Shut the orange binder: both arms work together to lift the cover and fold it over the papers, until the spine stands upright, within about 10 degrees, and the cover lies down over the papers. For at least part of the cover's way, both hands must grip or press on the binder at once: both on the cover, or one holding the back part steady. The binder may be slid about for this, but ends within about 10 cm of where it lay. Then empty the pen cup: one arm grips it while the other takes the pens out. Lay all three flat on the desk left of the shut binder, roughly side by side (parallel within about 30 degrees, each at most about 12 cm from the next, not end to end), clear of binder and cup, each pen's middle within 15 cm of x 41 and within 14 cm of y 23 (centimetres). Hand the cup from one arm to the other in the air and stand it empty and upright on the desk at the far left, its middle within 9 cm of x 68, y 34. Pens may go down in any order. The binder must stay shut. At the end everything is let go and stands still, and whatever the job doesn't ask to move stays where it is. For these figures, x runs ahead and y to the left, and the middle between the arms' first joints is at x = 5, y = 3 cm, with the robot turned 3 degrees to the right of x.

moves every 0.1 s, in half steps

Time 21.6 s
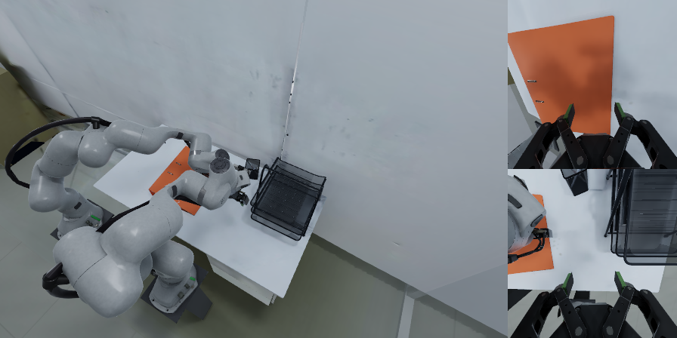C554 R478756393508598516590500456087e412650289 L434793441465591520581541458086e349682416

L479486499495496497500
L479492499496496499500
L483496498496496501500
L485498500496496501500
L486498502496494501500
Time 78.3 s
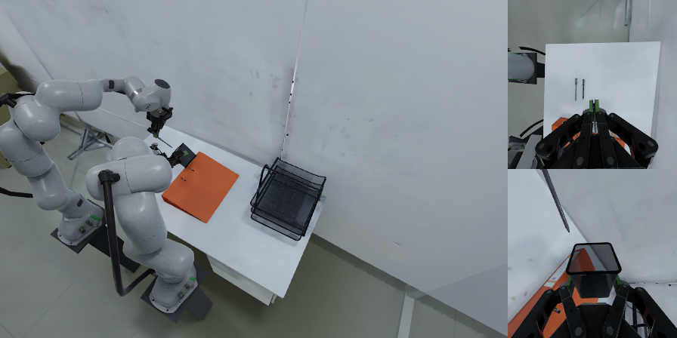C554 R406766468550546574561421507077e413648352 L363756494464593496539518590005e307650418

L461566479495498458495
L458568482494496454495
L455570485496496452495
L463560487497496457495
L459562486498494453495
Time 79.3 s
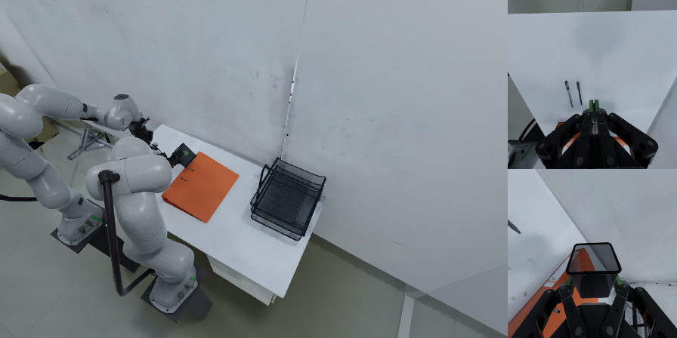C554 R406766468550546573561421507077e413648352 L348781491508599492547503588005e295645415

L479560497502492485495
L481572499502492491495
L483588498502492493495
L485600500501492496495
L487604499501492498495
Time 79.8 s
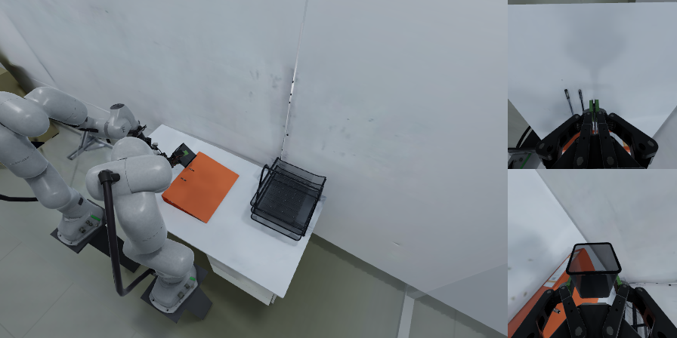C554 R406766468550546573561421507077e413648352 L344793489512599492547501588005e298647418

L493594504501492498495
L498582507501490498495
L499560511501490498495
L500540515501490498495
L503526520503492495495
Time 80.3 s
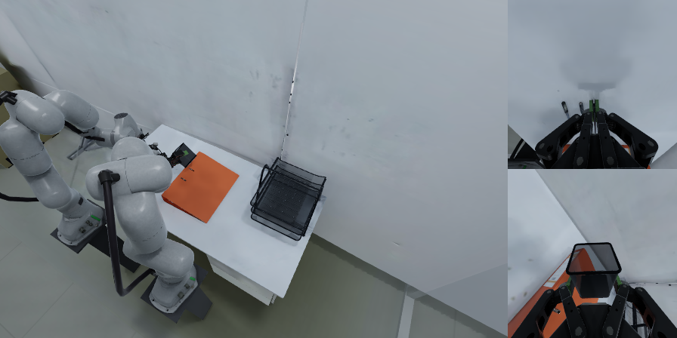C554 R406766468550546573561421507077e413648352 L342805487511599492547502588005e305651425

L506518521503492495495
L506512521503490495518
L505510519503490495518
L507510519503490495518
L507510519501490496508
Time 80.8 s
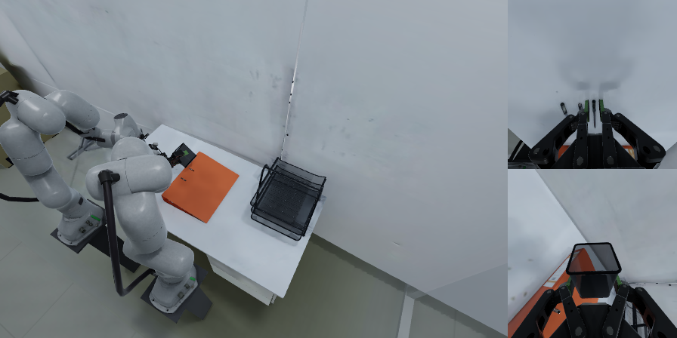C554 R406766468550546573561421507077e413648352 L343805487511599492547502588023e305652426

L507480519501490496500
L504450515501492498500
L517426508496492493500
L526408497489490488500
L538402488478488479500
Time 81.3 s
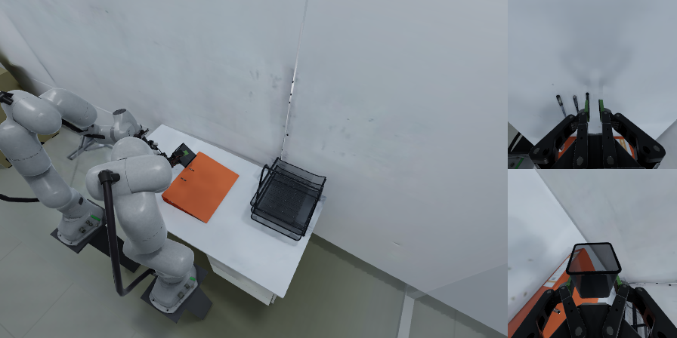C554 R406766468550546574561421507077e413648352 L347799490517598491544501590023e303650424

L548404486472484472500
L558410485466480465500
L566416485466480463500
L571420486465482462500
L575422487465482462500
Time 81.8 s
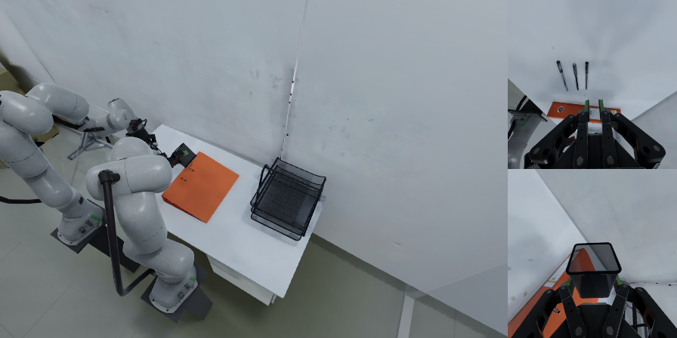C554 R406766468550546574561421507077e413648352 L358784487538589476535510593023e298648421

L577420486465482460505
L576420489463482460505
L576424489463484460506
L574428491463484462500
L573436495463484462500
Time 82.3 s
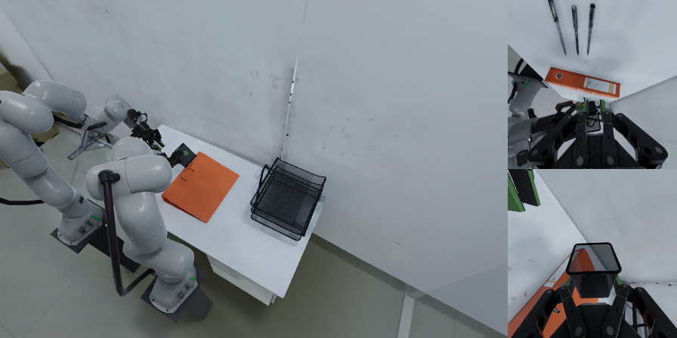C554 R406766468550546574561421507077e413648352 L372770485562570464529522593028e297648422

L571444496463484462500
L578446498473488474500
L586446498482494486500
L576454499490498494500
L562462498491498498500
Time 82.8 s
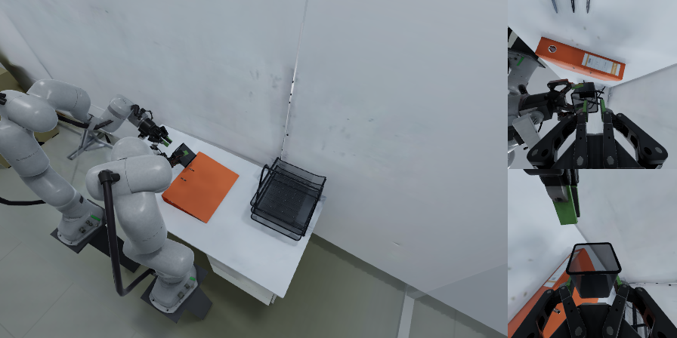C554 R406766468550546574561421507077e413648352 L385760484572556460529528592028e299649424

L543474497492496500500
L529484499492496500500
L525488500492496502500
L525490500492496502500
L527488499490494503500
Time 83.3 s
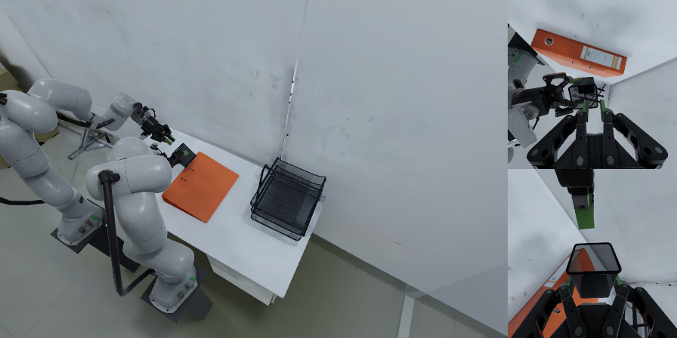C554 R406766468550546574561421507077e413648352 L390757484573555459530528591028e299649424

L525492500490494503500
L520494499492494502500
L515498500493496504500
L513500501493496504500
L511500501493496504500
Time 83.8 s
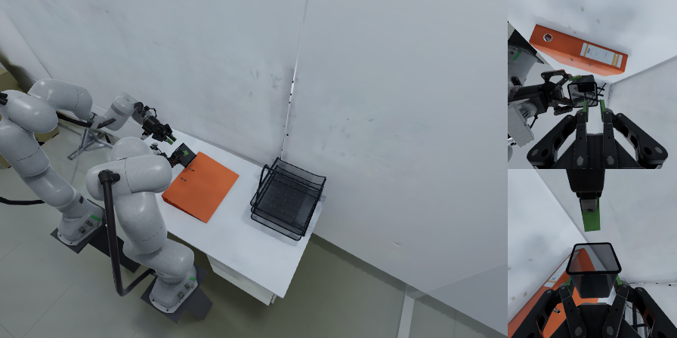C554 R406766468550545574561421507077e413648352 L391756484573555459530528591028e300649424

L511500501493496504500
L508500500495496503500
L506500500
hold
hold
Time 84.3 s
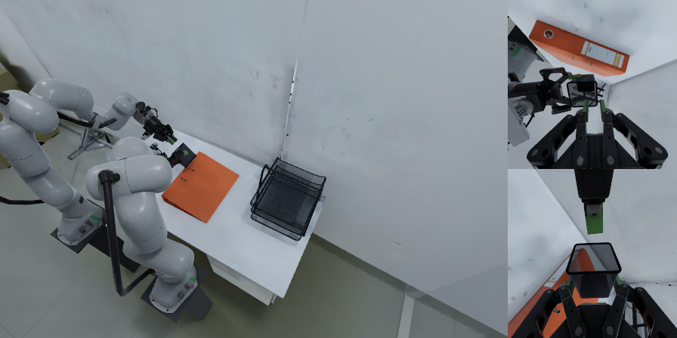C554 R406766468550545574561421507077e413648352 L393756483573555459528532591028e301650424

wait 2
L508510498499502498500
L520518491498504499500
L531524486497506497500
L537530484495508497500
L541530483497508497500
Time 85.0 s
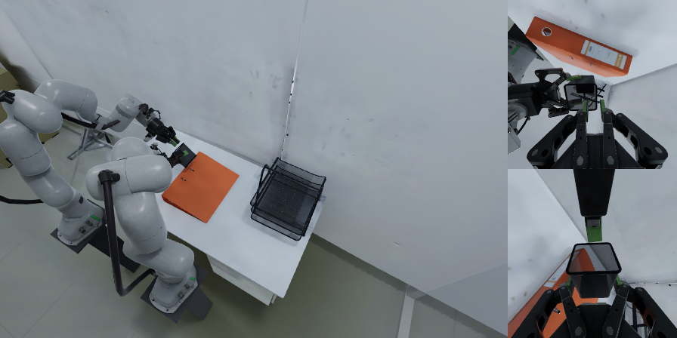C554 R406766468550545574561421507077e413648352 L396759482572554457528534590028e303651426

L541530483497510497500
L539528484497510495495
L540526486497510495495
L528518489498508494495
L517508494500508494500
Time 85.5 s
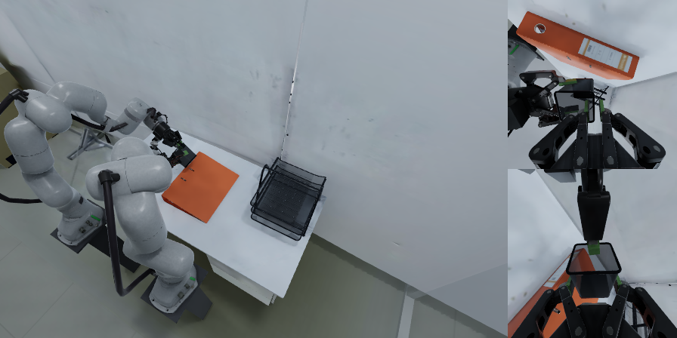C554 R406766468550545574561421507077e413648352 L403765480571553453531537588023e308655430

L507500494500506494476
L501494496502506493476
L498492494502504493477
L498492494502504493491
L498496499503504495500
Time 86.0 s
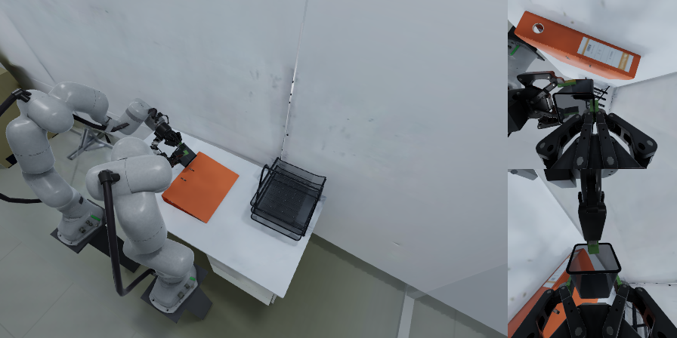C554 R407765468550545574561421507077e413648352 L404765479571552452533536587003e309655431

L498496499
L498496499
L498496499
L498496499
hold
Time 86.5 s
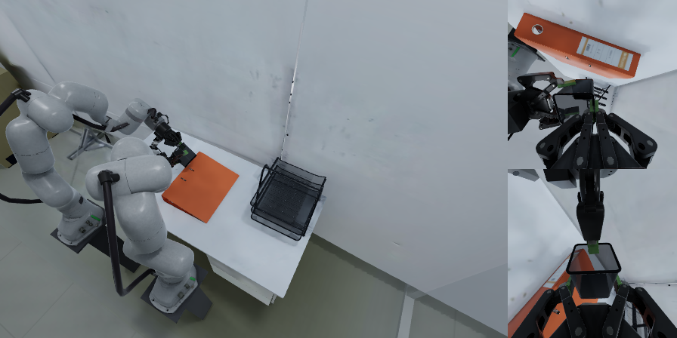C554 R406765468550545574561421507077e413648352 L404765479571551452534534587003e308655431

R499504498
R499504498498500501514
R501504498498500501510
R501504498498500501510
R501504498498502501507
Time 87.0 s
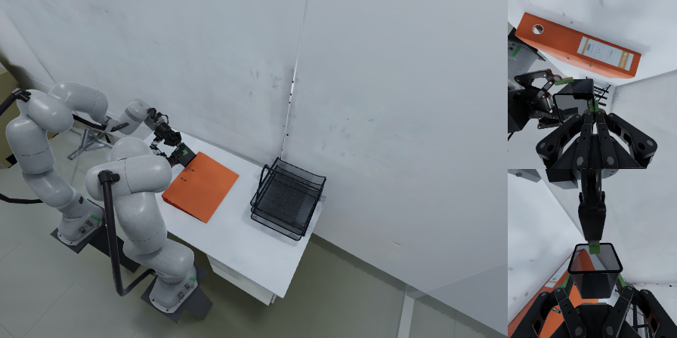C554 R406765468550546574561421507087e413647351 L404765479571551452535535587003e308655431

R490490478
R479476458
R465462439 L478484512
R455446423 L457470526
R460422424 L442466540502498506497
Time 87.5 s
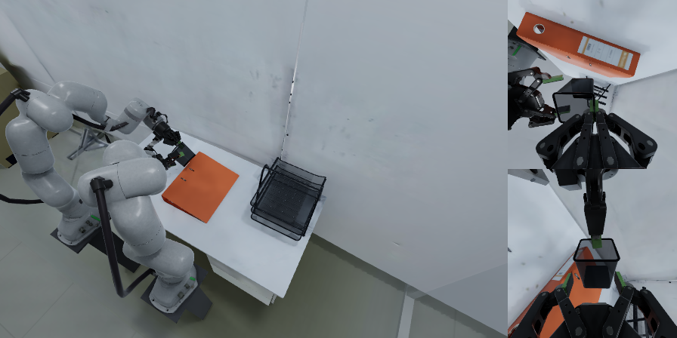C554 R401763462549548573563423508087e410646345 L402763481572550452534535587003e307655432

R469406429 L430466549507500511497
R486412448503500495500 L440476538508502514497
R497410457505500495500 L440486540511502526497
R501414463 L441496544516502537497
R503440470 L435504558520502546497
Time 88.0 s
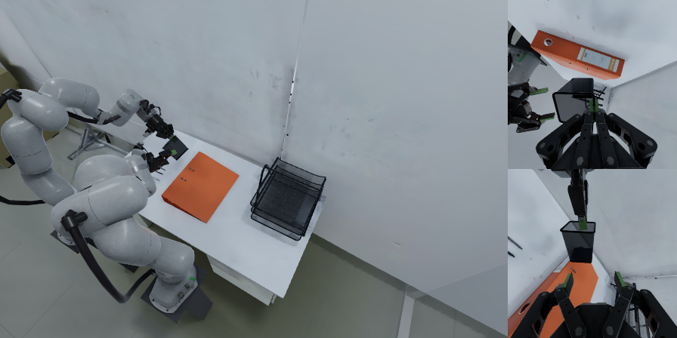C554 R397749455549546574562422508087e403643327 L391760490567559455532533589003e304653430

R501460479 L432506571526500551497
R502480485 L431508578528498553497
R501492487 L434510581530498552497
R501496489 L436510581532498552497
R500496492 L437510583532498552497
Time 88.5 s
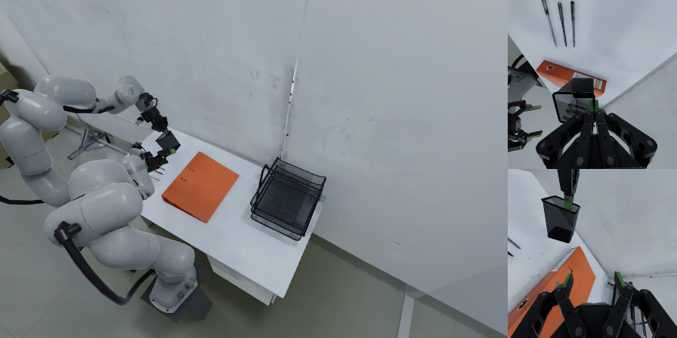C554 R398746453550545574561421507087e402644321 L378762503546582465524526594003e303652429

R498494494 L435510583532498552497
R499494496 L435508585531498550497
R501494496 L438510586531498550497
R501496498 L440514588531498550497
R501498498 L446520586531498550497
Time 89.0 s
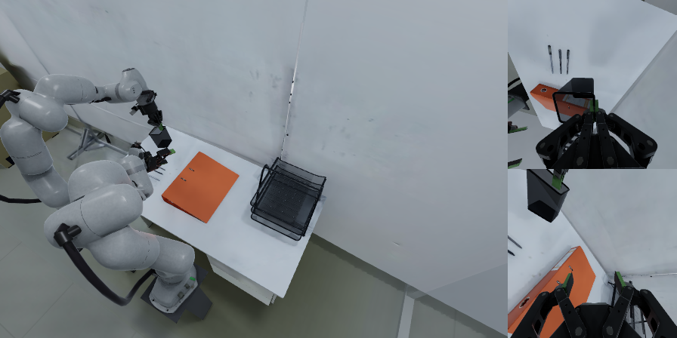C554 R397745452550546574561421507087e402644320 L365763516520596480518516597003e304653429

L450524587531498550497
L452534587527498539497
L451540591522498529497
L461532574515500519497
L461540572512500513497
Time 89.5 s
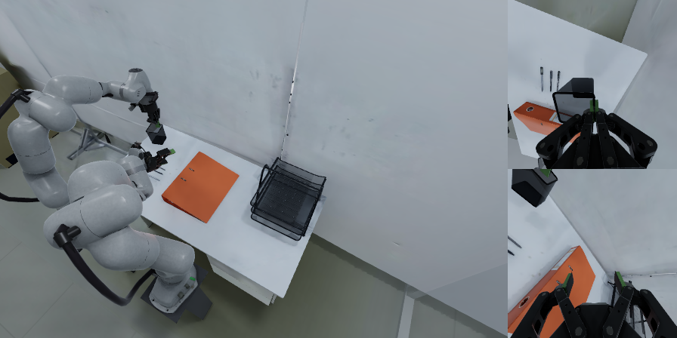C554 R397745452550546574561421507087e402644320 L356769527503599490514510599003e308656433

L466540567511502510497
L467542564510504508497
L468538560508504506497
L476530552508504506497
L483524548507504504497
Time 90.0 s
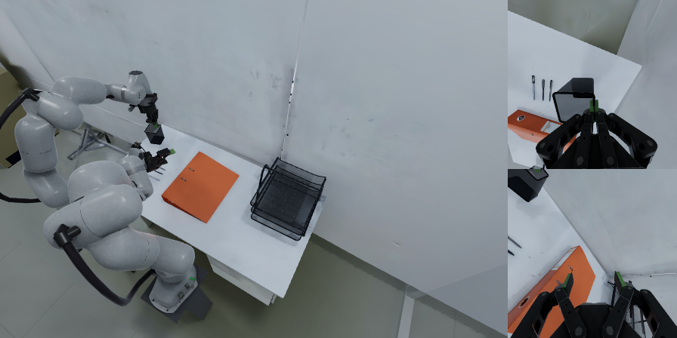C554 R397745452550545574561421507087e402644320 L350776533500600491512509599003e310660438

L490518542507504504497
L494516539507506502497
L495514536507506502497
L494514534507504502497
L494514534507504502497
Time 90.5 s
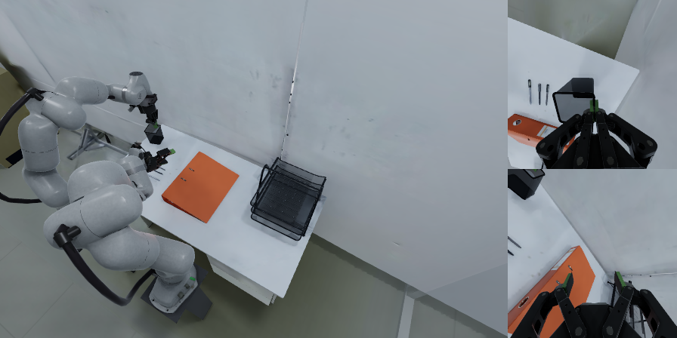C554 R398745452550545574561421507087e402644320 L348779536499600491513509599003e311662440

L496514534507504502497
L498512532508504500497
L501508529508504500497
L502504524506504500497
L506500521506504500497
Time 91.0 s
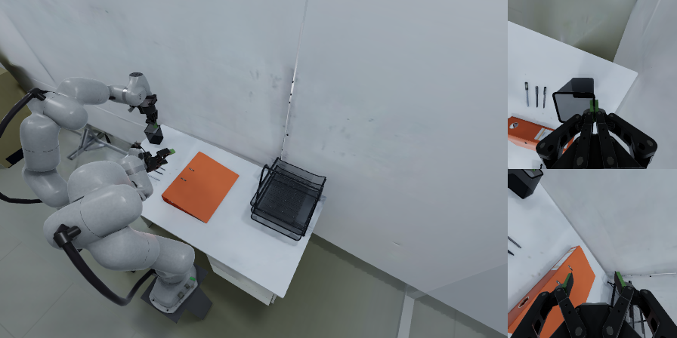C554 R397745452550545574561421507087e402644320 L347781537499600491513509599003e311663441

L506500521506504500497
L506500521506504500497
L505500517
L503502512
L502502508
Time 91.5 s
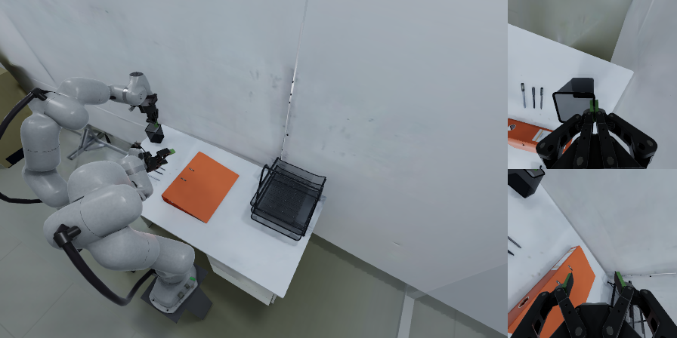C554 R397745452550545574561421507087e402644320 L348781540499600494514506599003e312663442

hold
hold
hold
hold
hold
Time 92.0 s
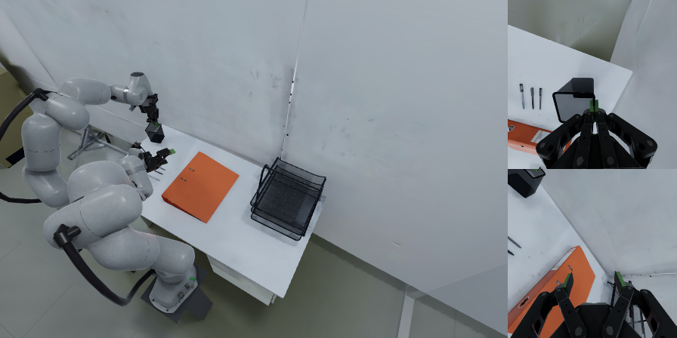C554 R397745452550545574561421507087e402644320 L348781540499600494515506599003e312664442

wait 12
L499510496
L499522496
L497534497
L499544498
L500542500
L502534499
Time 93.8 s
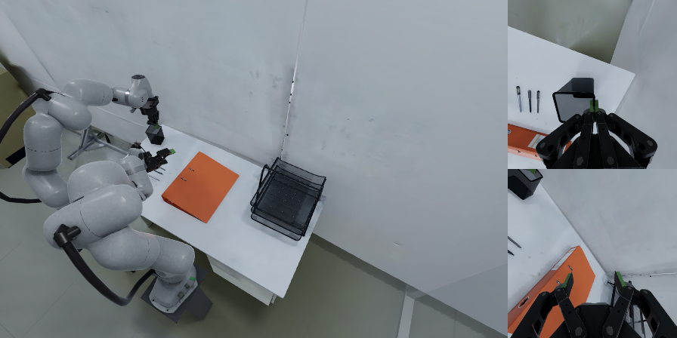C554 R397745452550545574561421507087e402644320 L347785540498600494514506599003e313665443

L506526498
L506518498
L508512498499500496527
L508508498499500496527
L508506498499500496527
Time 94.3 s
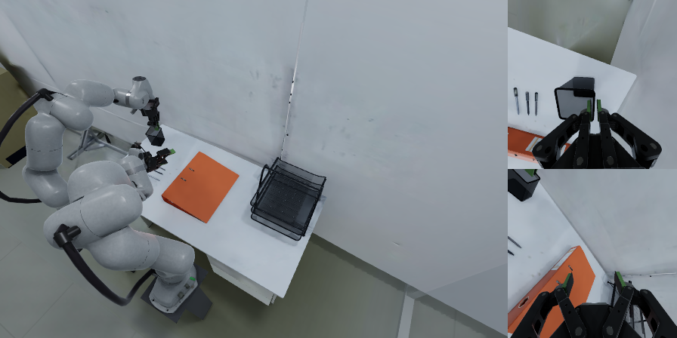C554 R397745452550545574561421507087e402644320 L347787540497600494514506599020e314666444

L508506498499500496516
L508478498
L506448498
L504426493499500496505
L500408484499500496505
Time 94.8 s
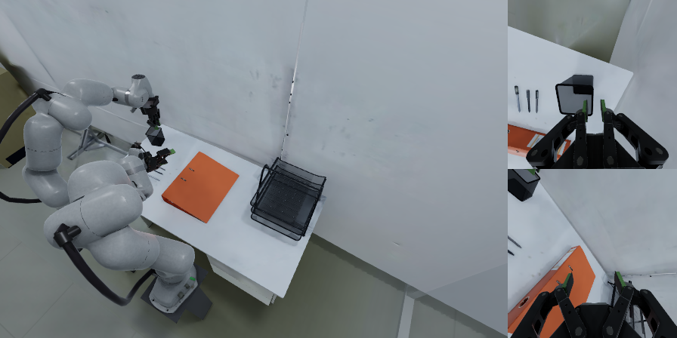C554 R397745452550545574561421507087e402644320 L348783541499600495515505599032e313664442

L494410470498500499523
L488420462498500501518
L481436451497498503535
L477446442497498505524
L473450437498498507535
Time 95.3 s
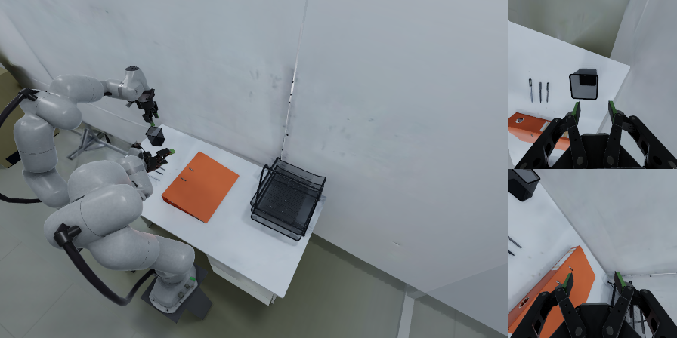C554 R397745452550545574561421507087e402644320 L349770537502600495515505599067e308658437

L473450437498498507524
L476460448498498507517
L477472460498498507508
L478486473498498507500
L480494480498498509500
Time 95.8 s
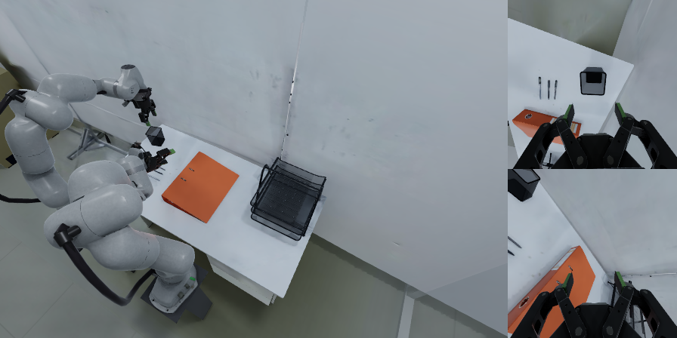C554 R397745452550545574561421507087e402644320 L348765532502600494515505599087e305654432

L481496482500498508500
L481496484500498508500
L486494485500498506500
L491492488
L494492493
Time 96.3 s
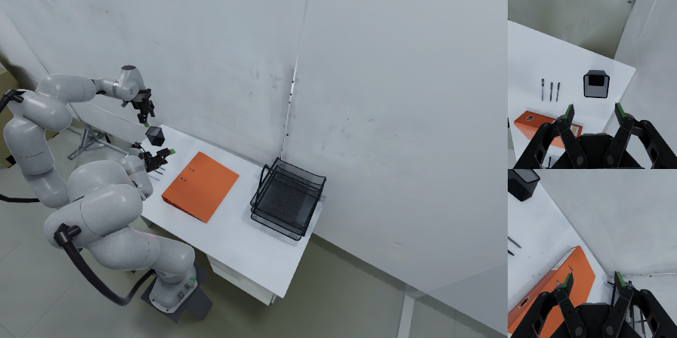C554 R397745452550545574561421507087e402644320 L346765530499600494515506599087e305654431

L498496499
hold
hold
L502504501
L503502503
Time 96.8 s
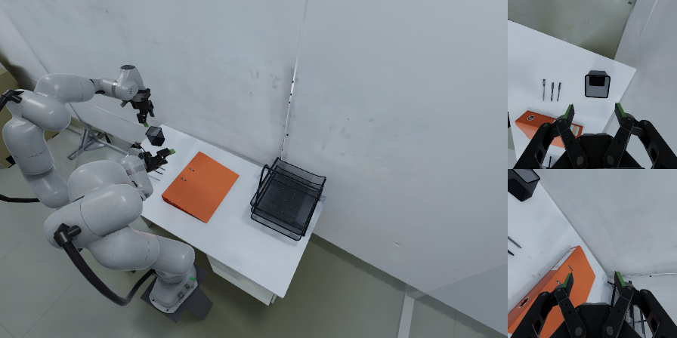C554 R397745452550545574561421507087e402644320 L345764530499600494514506599087e304653430

L503502503
L503502503
L501502504
L501502504
L501502504
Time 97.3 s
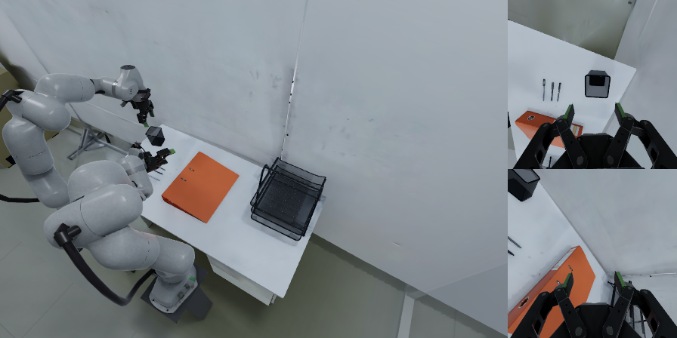C554 R397745452550545574561421507087e402644320 L345764529499600494514506599087e304653430

L501502504
L501502504
L501502504
L501502504
L501502504
